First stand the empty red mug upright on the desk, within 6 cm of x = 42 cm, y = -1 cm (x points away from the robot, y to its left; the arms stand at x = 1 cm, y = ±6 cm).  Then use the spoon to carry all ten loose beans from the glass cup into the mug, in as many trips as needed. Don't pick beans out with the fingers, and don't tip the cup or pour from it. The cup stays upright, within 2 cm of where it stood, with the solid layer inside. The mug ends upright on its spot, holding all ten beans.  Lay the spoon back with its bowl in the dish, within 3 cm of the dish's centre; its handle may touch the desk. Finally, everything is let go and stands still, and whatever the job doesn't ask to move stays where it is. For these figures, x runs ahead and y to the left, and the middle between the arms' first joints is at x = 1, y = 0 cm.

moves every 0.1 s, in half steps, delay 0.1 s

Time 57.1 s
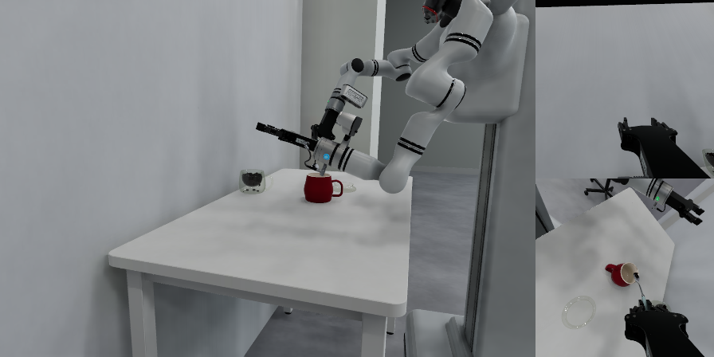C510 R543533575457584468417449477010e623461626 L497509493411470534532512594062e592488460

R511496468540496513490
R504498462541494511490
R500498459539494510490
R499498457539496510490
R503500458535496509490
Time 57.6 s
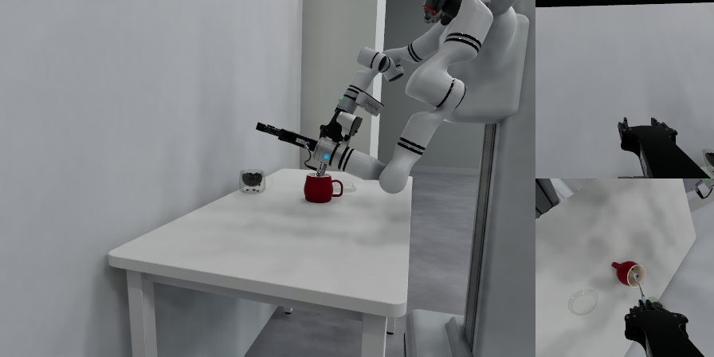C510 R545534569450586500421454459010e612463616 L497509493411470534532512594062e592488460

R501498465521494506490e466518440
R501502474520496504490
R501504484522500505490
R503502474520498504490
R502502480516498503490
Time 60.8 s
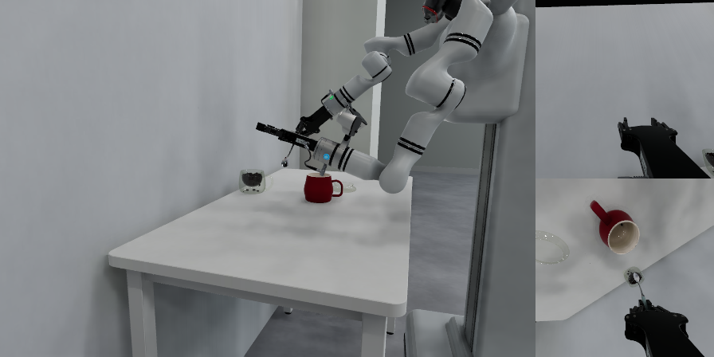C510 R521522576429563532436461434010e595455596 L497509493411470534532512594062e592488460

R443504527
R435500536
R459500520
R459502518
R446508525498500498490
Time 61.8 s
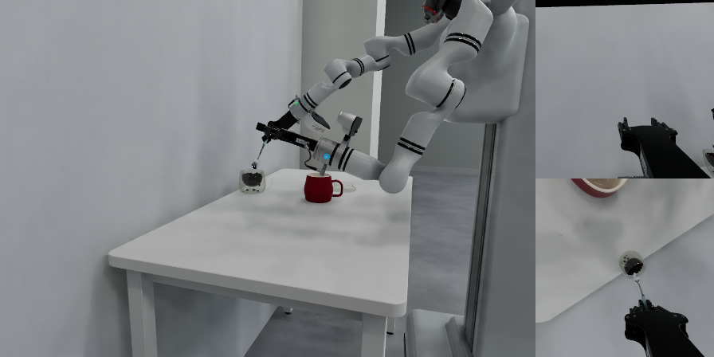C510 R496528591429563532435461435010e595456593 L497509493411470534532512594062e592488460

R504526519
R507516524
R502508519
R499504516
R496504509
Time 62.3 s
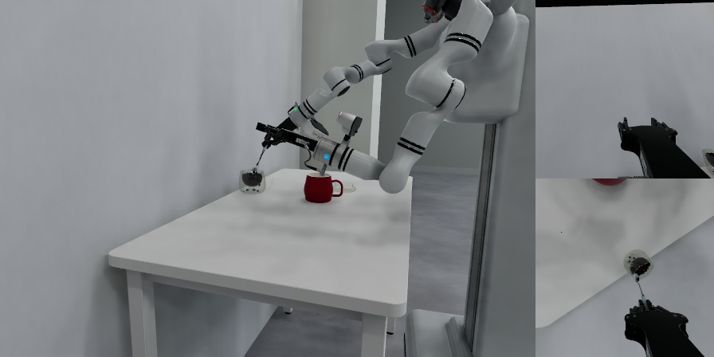C510 R497532596429563532436460434010e596458595 L497509493411470534532512594062e592488460

R496506509
R497508504
R497508495
R499506485
R501502478
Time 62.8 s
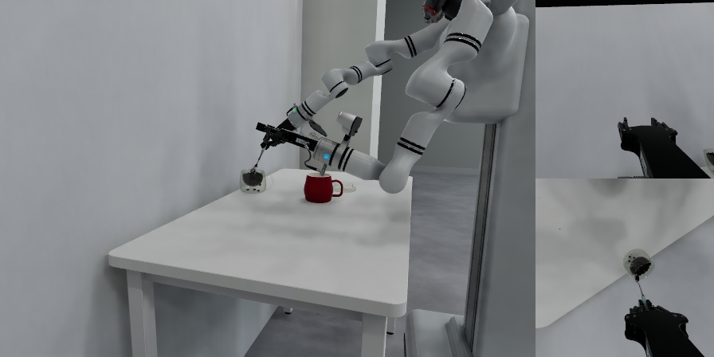C510 R496533596429563532435461435010e596459593 L497509493411470534532512594062e592488460

R502500470
R502498470
R503500468
R503500468
R503500468
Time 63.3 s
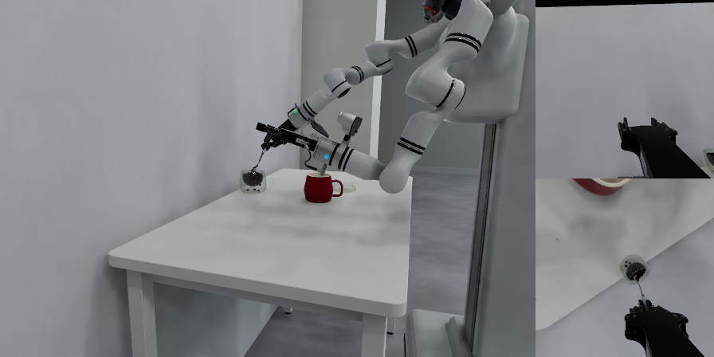C510 R496534590429563532435461435010e595459590 L497509493411470534532512594062e592488460

R502500472
R502500482
R500500490496500501490
R499500506488504500490
R498502520480506498490
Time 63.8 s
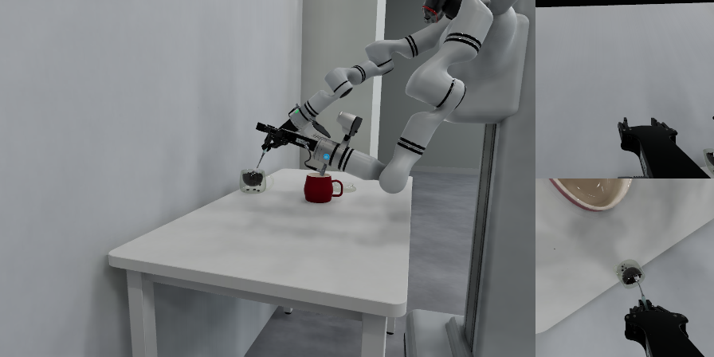C510 R497534586429564530435458436010e595459589 L497509493411470534532512594062e592488460

R497502532472510498490
R499506536467512499490
R500510539465512499490
R500512537464512499490
R501514533463512500490
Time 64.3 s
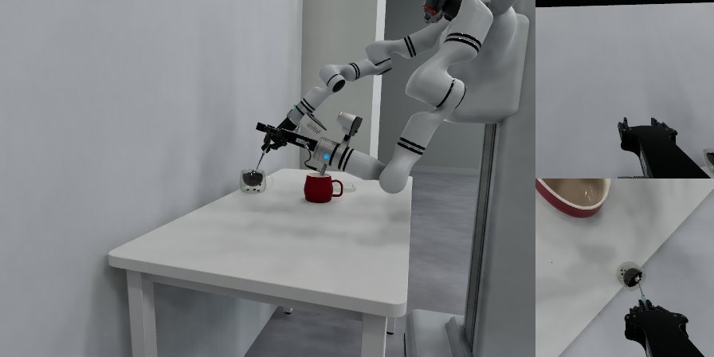C510 R496536592433572515430444457010e598458599 L497509493411470534532512594062e592488460

R501516533463512500490
R504518527465512499490
R503516523468514497490
R504516511476510499490
R503516505482508500490
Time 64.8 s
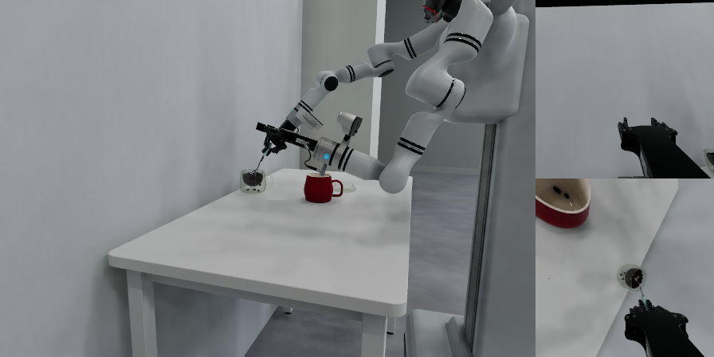C510 R497540598434575501426435480010e601459605 L497509493411470534532512594062e592488460

R502514498490502500490
R503510495
R504506489
R505504487
R507504485
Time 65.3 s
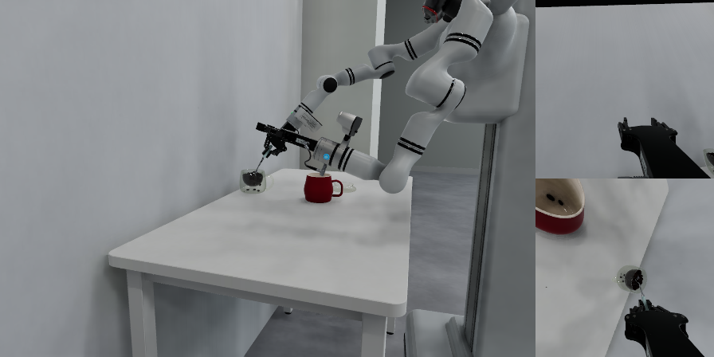C510 R497541597433575498427434484010e602461605 L497509493411470534532512594062e592488460

R509504486
R510506490498502498490
R509506496496504499490
R508506500492506500490
R507508504490506500490
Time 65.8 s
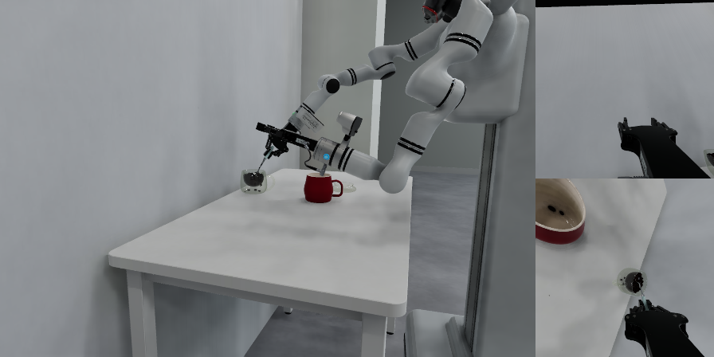C510 R498542595434575498426434488010e603461606 L497509493411470534532512594062e592488460

R507508506488508500490
R507508506488510500490
R509508506486512499490
R507506506486512499490
R507504504486514499490
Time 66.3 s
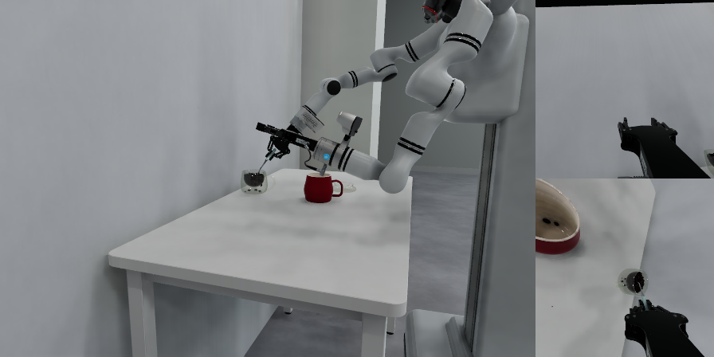C510 R500543595433574495425433503010e605463607 L497509493411470534532512594062e592488460

R507504504486514497490
R505504503486512497490
R505502503486514497490
R508502502484516497490
R508500502484516497490
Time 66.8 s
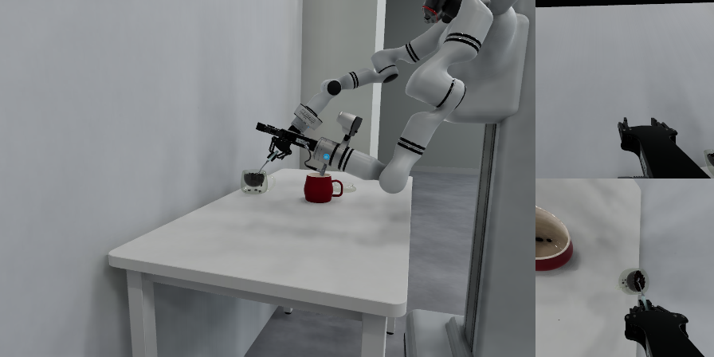C510 R502544596435575494425437521010e606464608 L497509493411470534532512594062e592488460

R507498504484516497490
R507498504486516497490
R507494508486516497490
R508490510488514500490
R509488514492512500490
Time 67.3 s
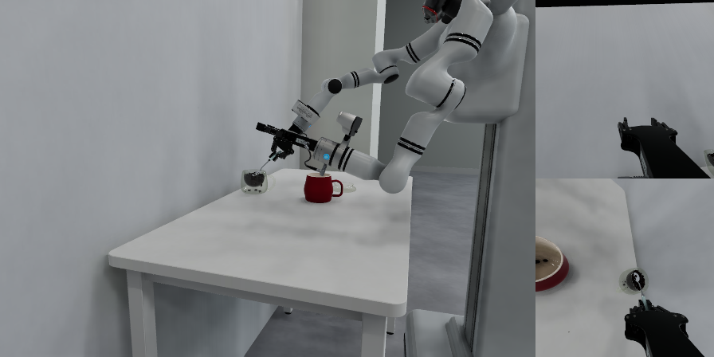C510 R504543597435576493429443541010e608464610 L497509493411470534532512594062e592488460

R510490519496506501490
R508490518498504502490
R509492516
R507494514
R507494514498502500490
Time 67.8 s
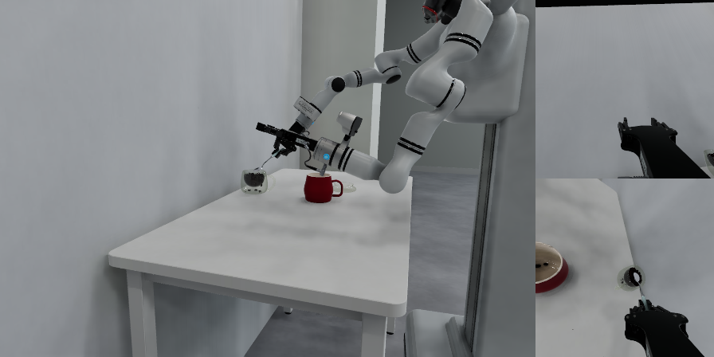C510 R506541600435576493430444544010e611464614 L497509493411470534532512594062e592488460

R506494509
R505494507
R505496507
R501498504
hold
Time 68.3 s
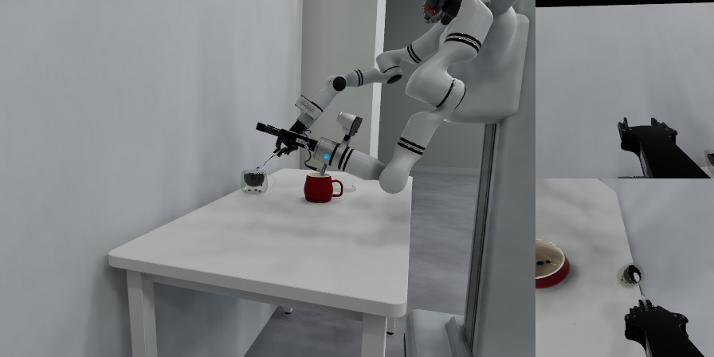C510 R508541602435576493430444545010e612464616 L497509493411470534532512594062e592488460

hold
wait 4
R496496499504498501490
R495494497508496500490
R489490492517492497490
R486488489523488497490
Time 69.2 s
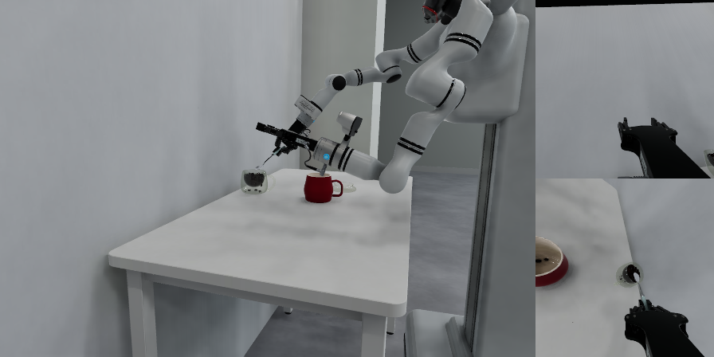C510 R507540602436577497429442540010e610463615 L497509493411470534532512594062e592488460

R483486484529484498490
R484488487531482498490
R483488484533480499490
R482490486533482499490
R481494484526484501490
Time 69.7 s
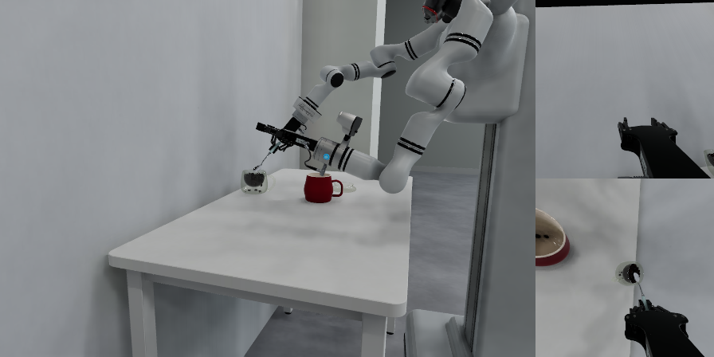C510 R503537600437577507424436515010e604460610 L497509493411470534532512594062e592488460

R477498481522488503490
R477506483514492501490
R478510479508494500490
R484512480
R491512476
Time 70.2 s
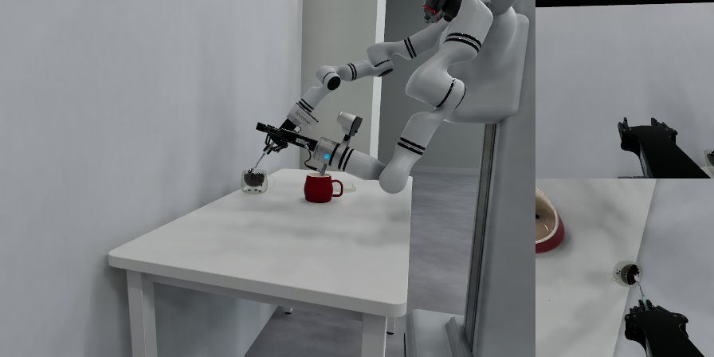C510 R497538597436575514424435500010e599459601 L497509493411470534532512594062e592488460

R497510477
R502506482
R505504487500502498490
R508504489
R508504493500504498490
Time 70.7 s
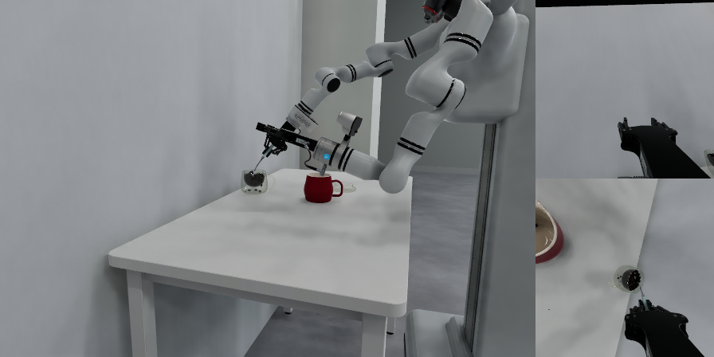C510 R498540593436576514424435501010e598460597 L497509493411470534532512594062e592488460

R508506500500506498490
R506506499
R502506498
R501506494
R500504492
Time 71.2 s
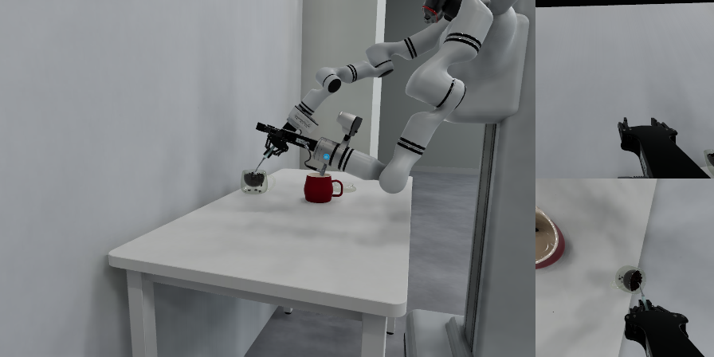C510 R498541593437576516423436503010e598460596 L497509493411470534532512594062e592488460

R499502487
R499502485
R499504485498500500490
R498504489496502499490
R501506494492502500490
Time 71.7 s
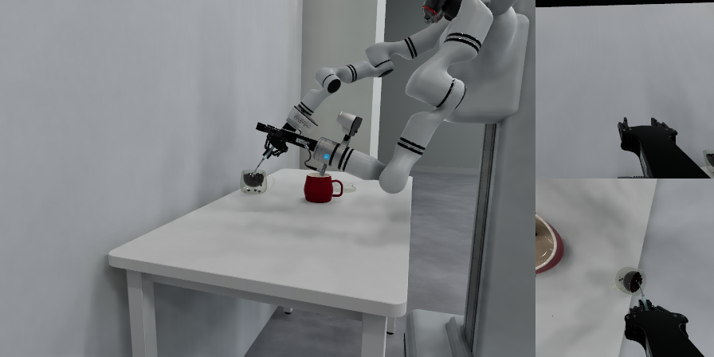C510 R498541591437576516423436504010e597460595 L497509493411470534532512594062e592488460

R502506498489502502490
R505508507485502501490
R506508511485504501490
R506508511484508501490
R506506509484508501490
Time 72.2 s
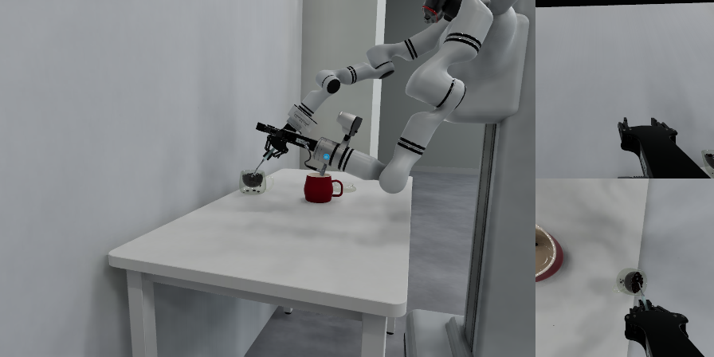C510 R498542591436577509424436513010e599461598 L497509493411470534532512594062e592488460

R507506508484510501490
R507506508486510499490
R507504504484512499490
R507502506484514501490
R507502504484514499490
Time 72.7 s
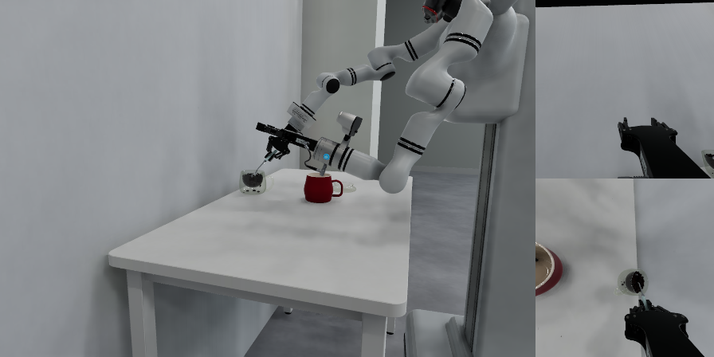C510 R500544592437578503427440532010e601463601 L497509493411470534532512594062e592488460

R509502504484514499490
R511498506484516499490
R512496509486516499490
R516492512487512501490
R519490514491510502490
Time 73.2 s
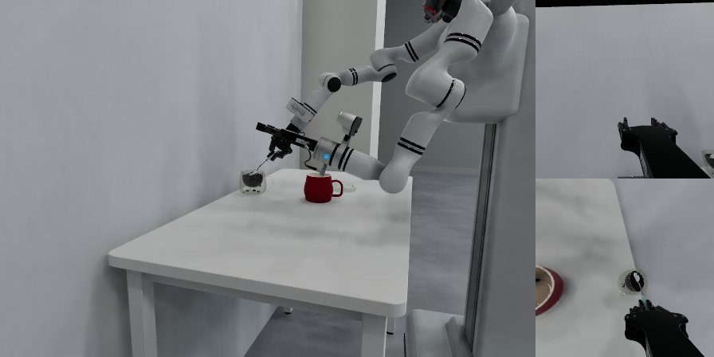C510 R502542592437578499432446549010e604464605 L497509493411470534532512594062e592488460

R522492523496508499490
R521494519
R517494516500502502490
R512496513
R512500513
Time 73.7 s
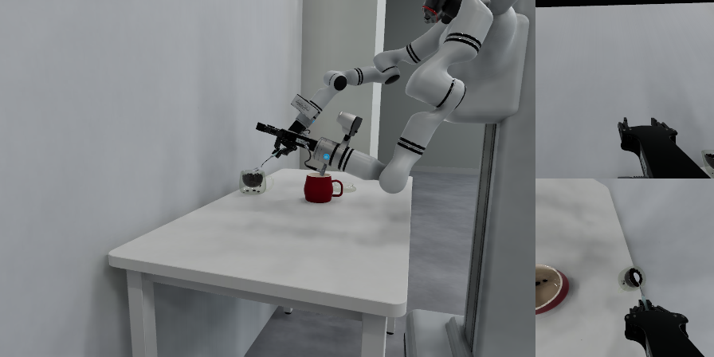C510 R507541595437577500434446553010e609465611 L497509493411470534532512594062e592488460

R512498511
R512498511
R510500510
R509500508
R507500506
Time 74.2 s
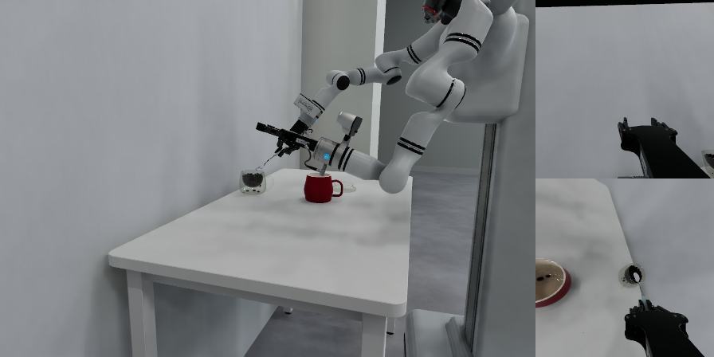C510 R509540597436577500434446553010e611465614 L497509493411470534532512594062e592488460

R505500505
R504500503
hold
hold
hold
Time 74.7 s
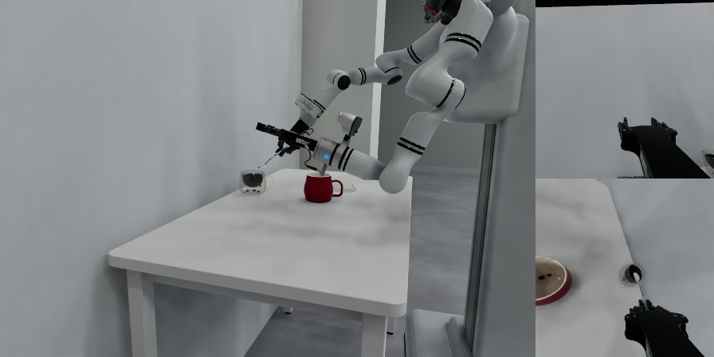C510 R510540597437577500434446553010e610465614 L497509493411470534532512594062e592488460

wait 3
R494498499504500499490
R491494496509496498490
R484490488515490495490
R480488488522488494490
R477486485527484496490
R475486483532482494490
